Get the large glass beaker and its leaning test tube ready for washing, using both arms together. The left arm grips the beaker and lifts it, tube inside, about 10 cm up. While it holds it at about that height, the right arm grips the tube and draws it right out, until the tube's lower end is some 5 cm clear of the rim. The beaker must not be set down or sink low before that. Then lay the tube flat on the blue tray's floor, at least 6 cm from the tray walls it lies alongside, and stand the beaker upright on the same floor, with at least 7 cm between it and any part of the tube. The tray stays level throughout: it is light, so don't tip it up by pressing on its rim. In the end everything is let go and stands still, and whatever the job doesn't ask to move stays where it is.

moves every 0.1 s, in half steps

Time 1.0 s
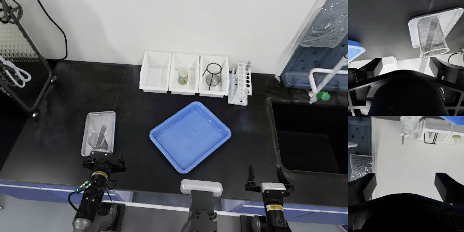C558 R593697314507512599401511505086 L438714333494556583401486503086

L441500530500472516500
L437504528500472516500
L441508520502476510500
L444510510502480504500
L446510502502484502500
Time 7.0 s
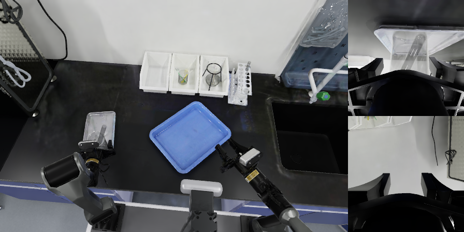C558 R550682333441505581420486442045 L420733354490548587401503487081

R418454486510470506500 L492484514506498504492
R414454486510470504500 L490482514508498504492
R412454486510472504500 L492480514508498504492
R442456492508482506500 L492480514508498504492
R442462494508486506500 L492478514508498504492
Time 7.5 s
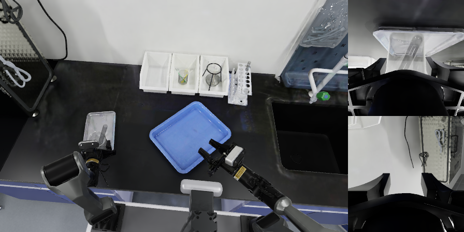C558 R534680329426505567433487427045 L420733354490548587401503487069

R434468494506484504500 L492478514508498504492
R436470494506486502500 L492480514508498504495
R446474498506490502500 L490450516510500504495
R452480503506494500500 L486420518512500506506
R470478505506498502500 L487396520514502504500
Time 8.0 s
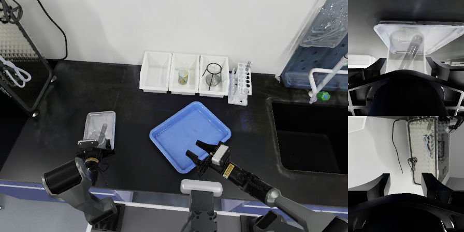C558 R522682328420508559440488421045 L420729354491548587401503488069

R486470506506500504500 L487382522514504504500
R498464504508502506500 L487388520514506504500
R500460504508502508500 L514400514512514504500
R500460502508502508500 L540410509510522502500
R500460502508502508500 L546424509510522502500
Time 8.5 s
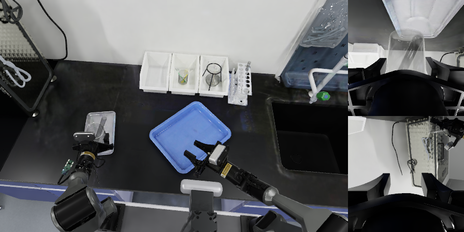C558 R521683329420509559440488421045 L424715355500546589400502499069

R500460502508502508500 L558434508510522502500
R500462502508502506500 L566440508510522502500
R500460502508502506500 L572442508510522500500
R500460502508500508500 L572444506508522500500
R500460502508500508500 L572448506508520500500
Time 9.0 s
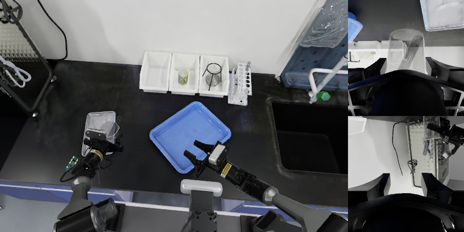C558 R521684329420510559440488421045 L441709354519545587402502521069

R500458500510500508500 L572452504508520498500
R498458500510500508500 L544458507508508498500
R498458500510500508500 L542460509508508498500
R498458500510500508500 L550460507508510500500
R500458500510500508500 L564460506510514498500
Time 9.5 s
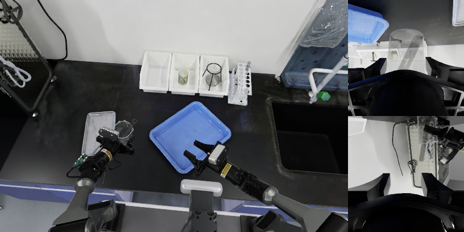C558 R521684329420510559440488421045 L457707352535545582407503537069

R500456500510500508500 L542462509510506498500
R500458500510500508500 L542462509508506498500
R498456498510500508500 L550462509508508498500
R498458498510500508500 L566462508508514496500
R500458500510500508500 L544462511508506496500
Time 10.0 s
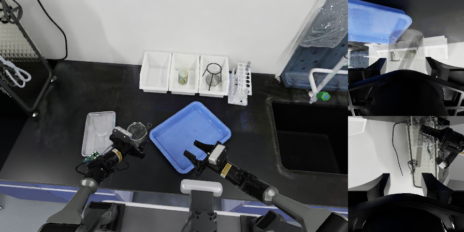C558 R521684329420510559440488421045 L471706350547545576414502552069

R500456500510500508500 L546466511508506496500
R500456500510500508500 L554470510506510496500
R498456500510500508500 L570472506506516496500
R498456500510500508500 L548472511506508496500
R500458500510500508500 L550472511506510496500
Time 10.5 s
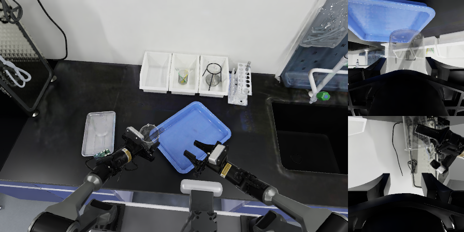C558 R521684329420510559440488421045 L483705347557544569422502563069

R500458500510500508500 L552472509506510496500
R500458500510500508500 L560470508506514496500
R498458498510500508500 L554468510506512494500
R498458498510500508500 L544468511506508494500
R500462498508500508500 L536466511506508494500
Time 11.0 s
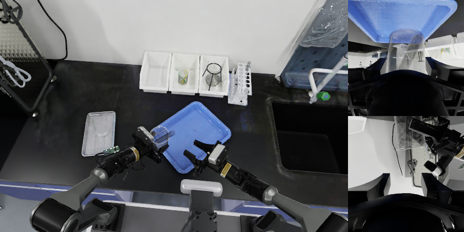C558 R520683329420510559440488421045 L494706346564546561431501572069

R502462500508500508500 L532464511506506492500
R502462500508500508500 L528462511506506492500
R500462498508500508500 L526464511506504492500
R500464498508500508500 L526464511506504492500
R500464498508500508500 L520464511508502492500
